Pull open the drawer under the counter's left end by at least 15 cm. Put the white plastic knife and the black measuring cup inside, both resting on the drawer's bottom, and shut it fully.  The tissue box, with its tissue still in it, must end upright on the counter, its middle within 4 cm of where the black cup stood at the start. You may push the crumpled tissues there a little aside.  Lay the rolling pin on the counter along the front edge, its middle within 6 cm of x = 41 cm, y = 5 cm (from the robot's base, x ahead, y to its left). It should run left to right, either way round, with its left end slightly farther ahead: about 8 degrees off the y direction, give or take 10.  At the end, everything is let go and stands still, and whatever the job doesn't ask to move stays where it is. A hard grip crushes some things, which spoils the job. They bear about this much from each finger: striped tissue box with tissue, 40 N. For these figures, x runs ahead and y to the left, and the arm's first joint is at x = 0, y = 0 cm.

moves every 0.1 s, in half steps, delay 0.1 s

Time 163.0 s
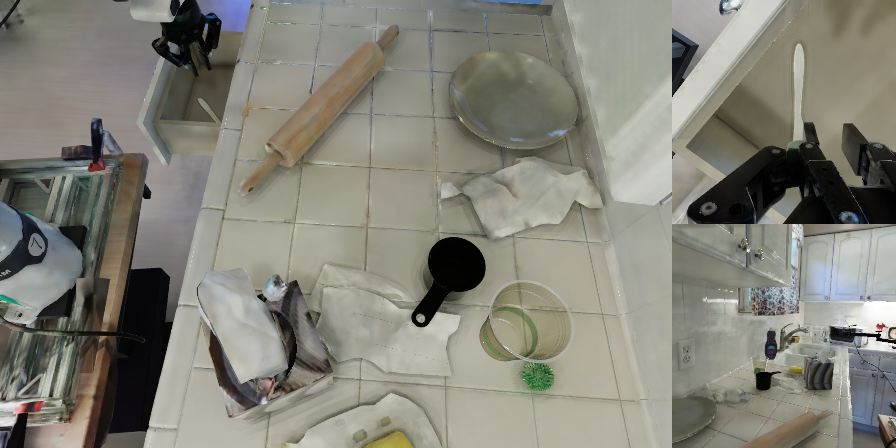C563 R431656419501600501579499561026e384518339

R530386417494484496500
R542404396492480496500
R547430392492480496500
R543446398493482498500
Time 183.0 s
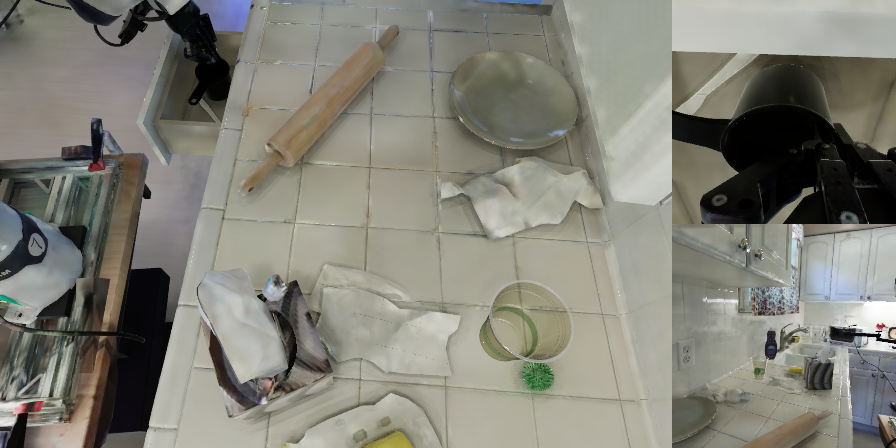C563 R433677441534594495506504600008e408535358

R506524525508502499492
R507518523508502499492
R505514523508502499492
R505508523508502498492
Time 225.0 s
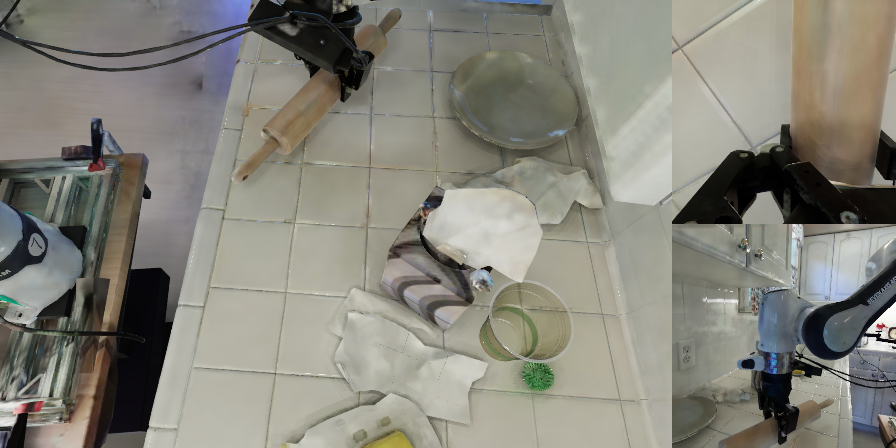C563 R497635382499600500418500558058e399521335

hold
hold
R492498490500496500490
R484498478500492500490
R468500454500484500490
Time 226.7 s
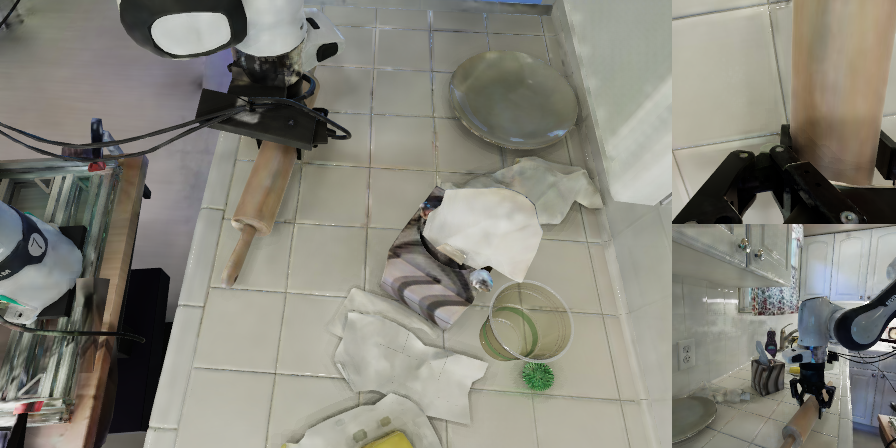C563 R477636350496600500402496521058e379514321

R457502447499482492490
R464506455501482491490
R468510454499484492490
R474510460499486492490
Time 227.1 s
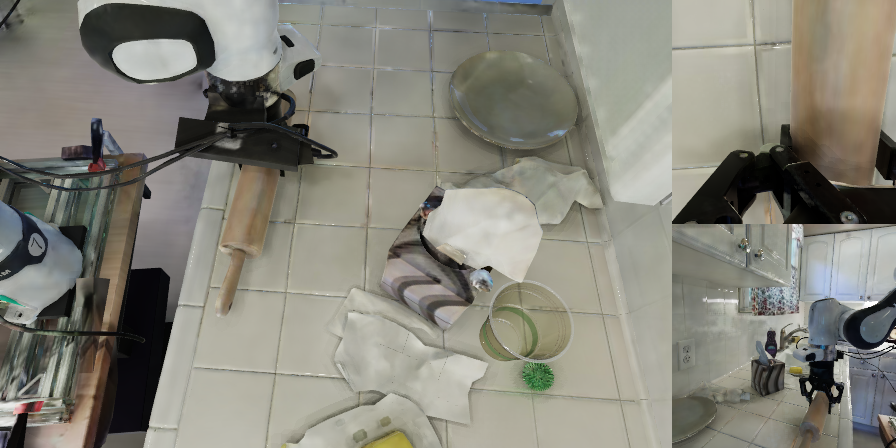C563 R472637343496600500401496512058e373514317

R482514470499490492490
R489516480499494490490
R493518485499496490490
R495518485498496492490
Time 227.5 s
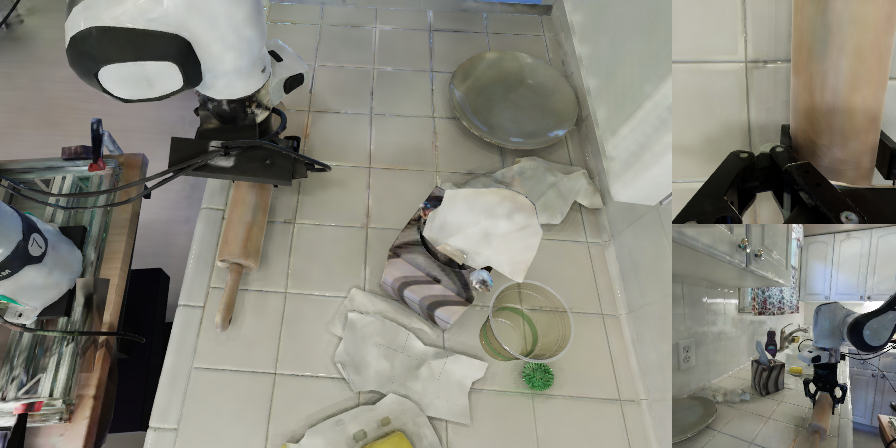C563 R469639340497600501400497508058e371514315

R496516487498496492490
R499516485498498492490
R502518487498498492490
R502518487498498494490
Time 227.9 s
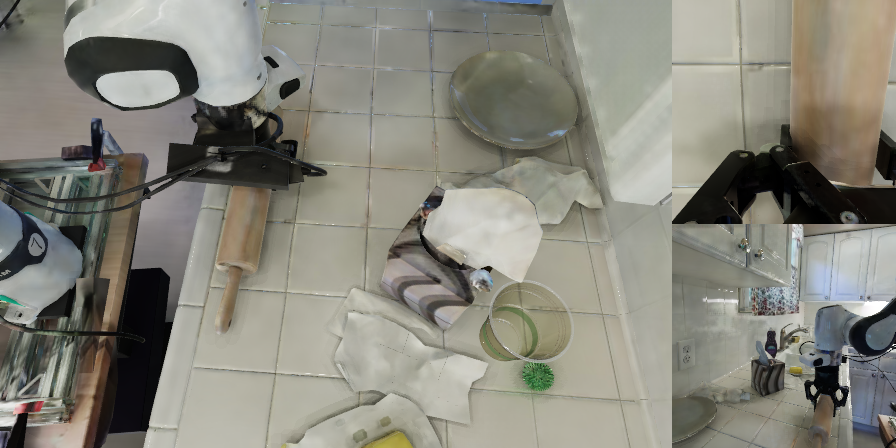C563 R468641340497600501400497508058e371514316

R503516489498498494490
R503512489498498494490
R503508491498498494490
R503506491498498494490
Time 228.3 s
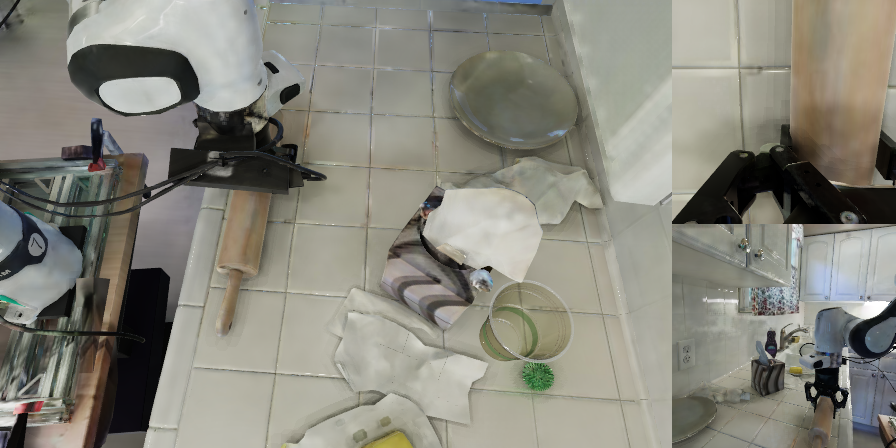C563 R468642339497600501400497508058e372514316

R503504491498498494490
R501504491498498494490
R499502492
R499500496
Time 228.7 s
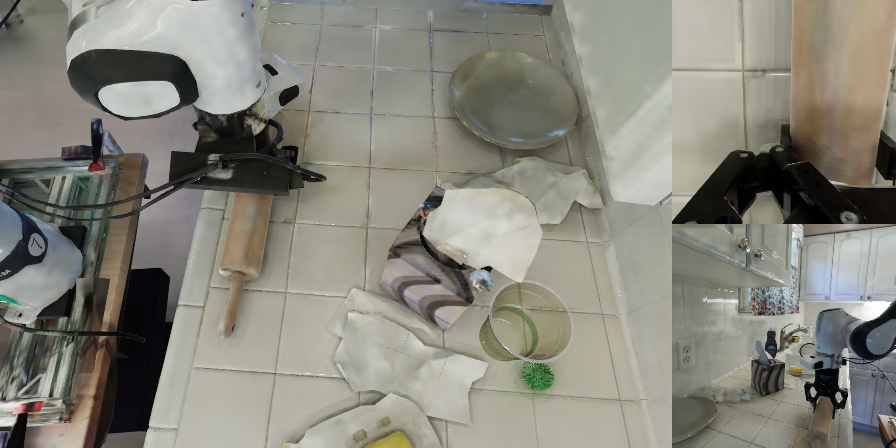C563 R469643339499600500400499507058e372514316

R497496499
R498494501
R499494503
R497494503
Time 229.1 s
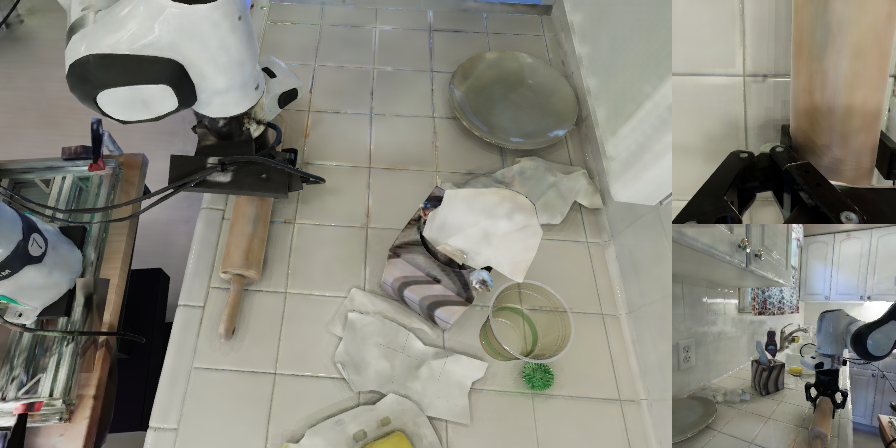C563 R469644338500600500400500507058e372514316

R497496503
hold
hold
hold
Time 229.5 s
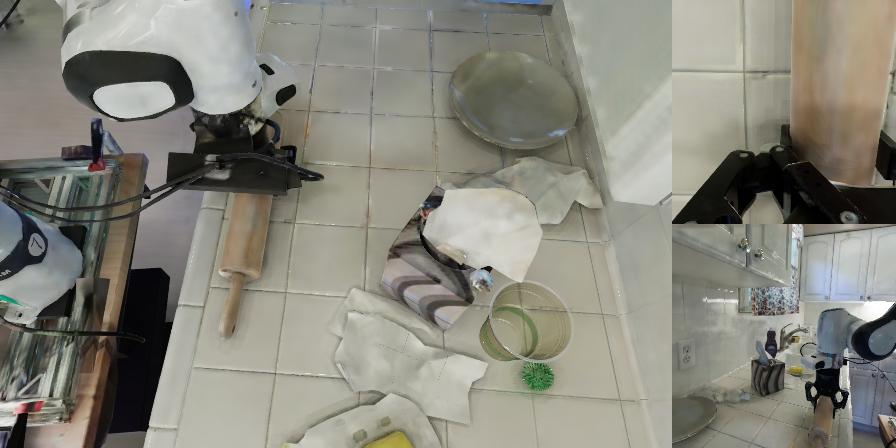C563 R469643338501600500400501507058e371514316

hold
hold
R500500500500500500530
R500500500500500500530
R500500500500500500530
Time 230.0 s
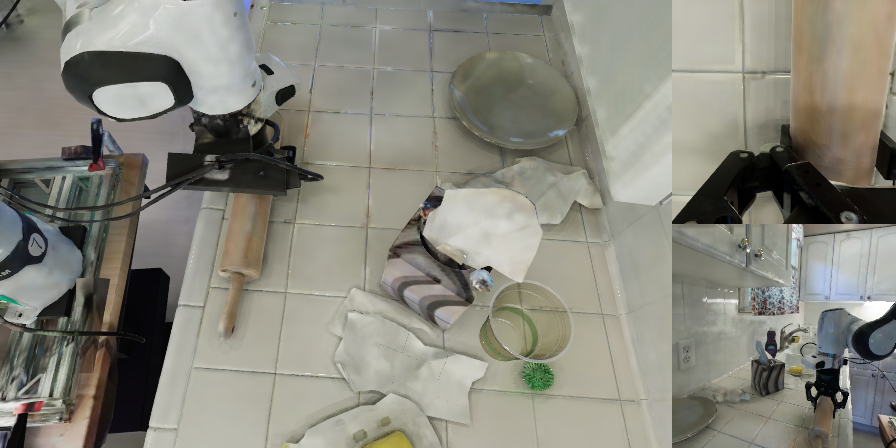C563 R469643338501600500400501507061e371514315

R499504498499500503522
R497510497499500503514
R495512497499500504506
R495512497
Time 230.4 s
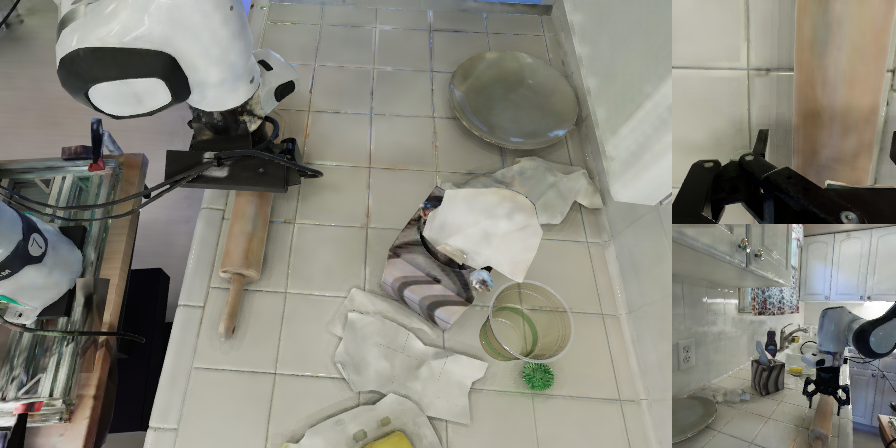C563 R469641339502600501400502507088e370514315

R495512497
R497510499
R499506498
hold
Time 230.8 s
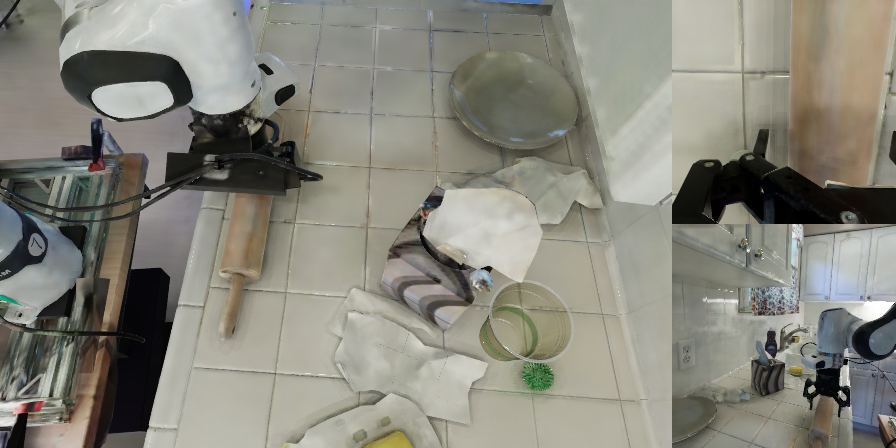C563 R468643338500600500400500507087e371514315

hold
R504496501
R504486501
R504474501
R503442501
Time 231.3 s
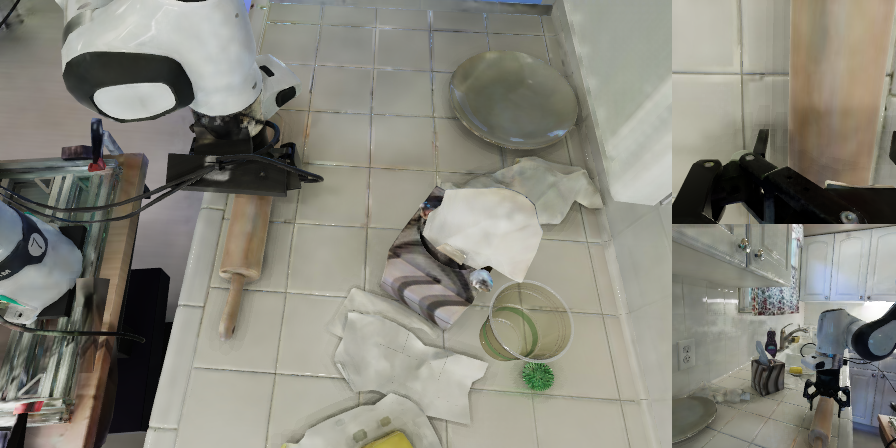C563 R469643338500600500400500507087e371514315

R501412502
R498384501
R496368501
R494382502
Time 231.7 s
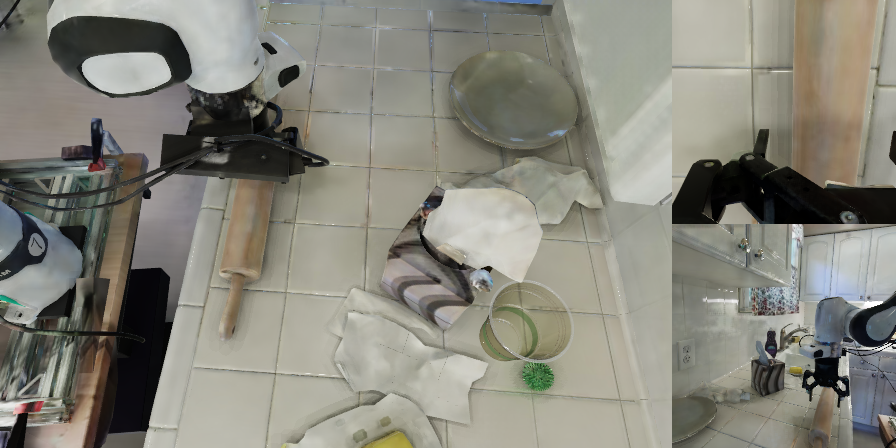C563 R470632338499600500400498507087e367514313

R492404502
R492444502
R493474504
R495492504
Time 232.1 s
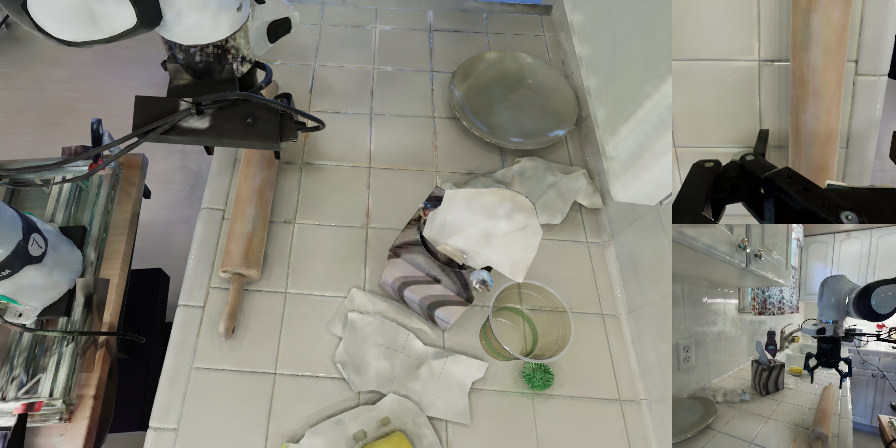C563 R469619338500600502400500507087e359515310

R496498506
R496498506
R498498507
R497498505
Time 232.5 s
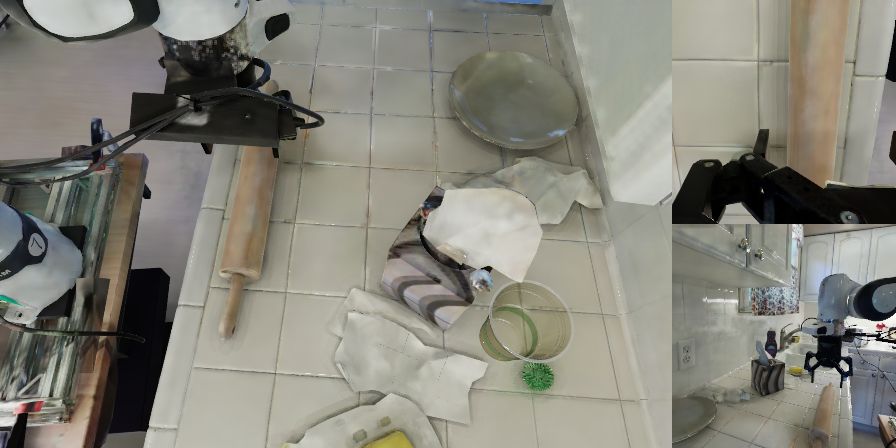C563 R469618338500600501400500506087e359515310

R499498503
hold
hold
hold
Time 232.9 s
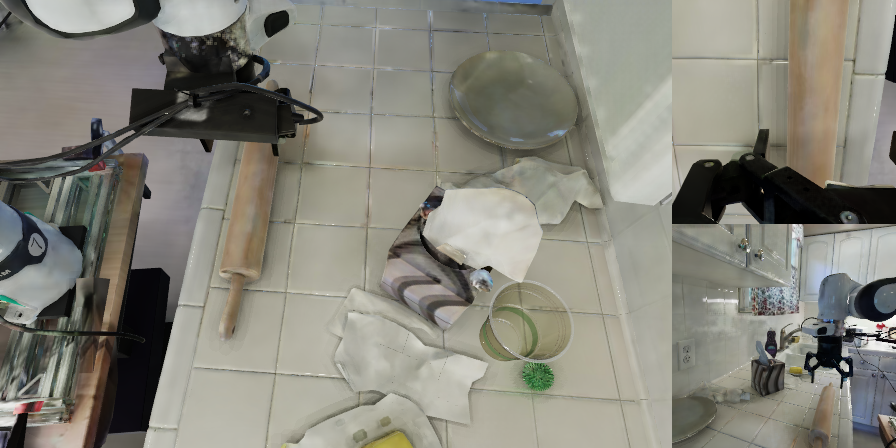C563 R469618338500600500400500506087e359515310

hold
hold
hold
hold
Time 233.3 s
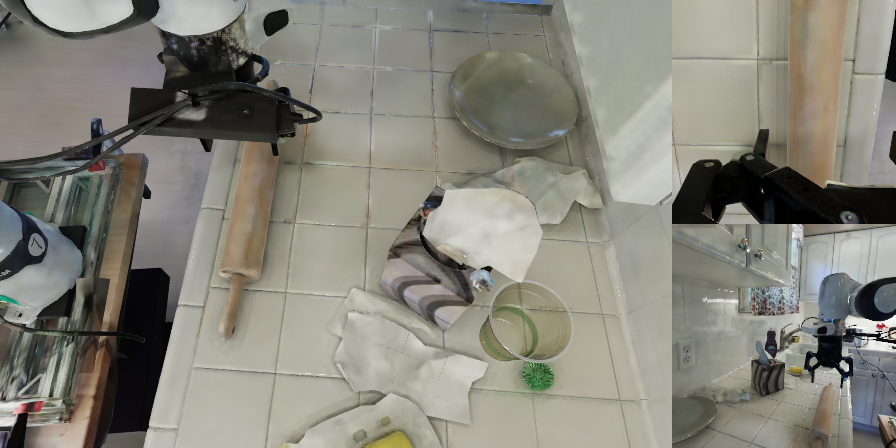C563 R469618338500600500400500507087e358515310

hold
hold
hold
hold
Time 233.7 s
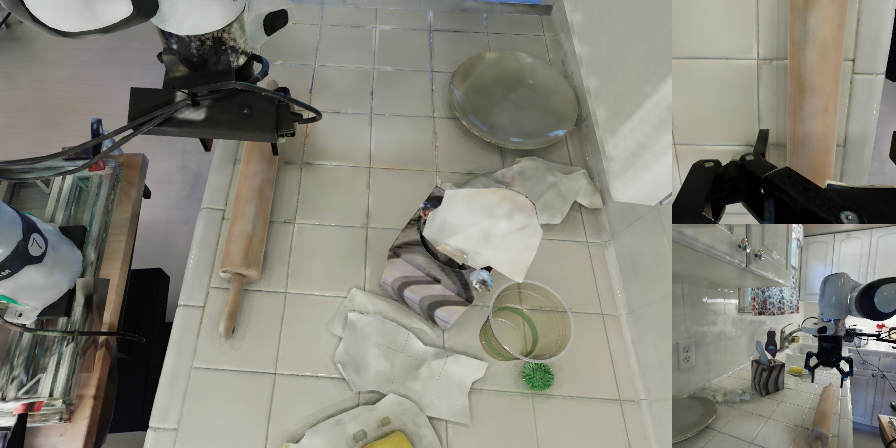C563 R469618338500600500400500507087e358515310

hold
hold
hold
hold
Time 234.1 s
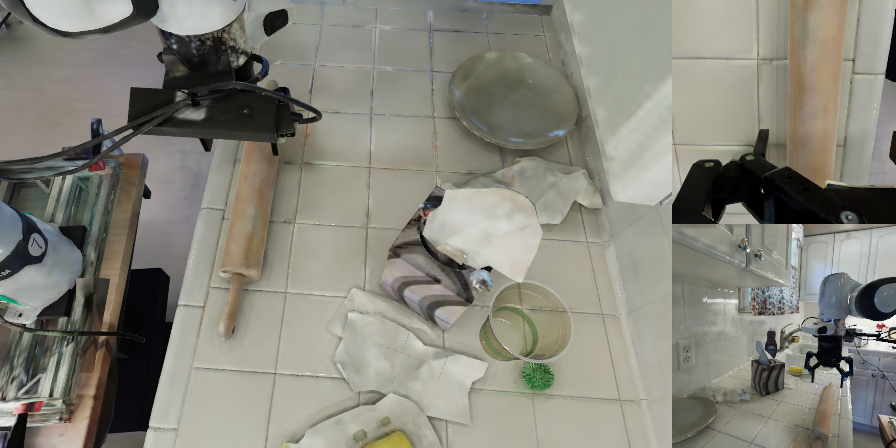C563 R469618338500600500400500507087e358515310

done
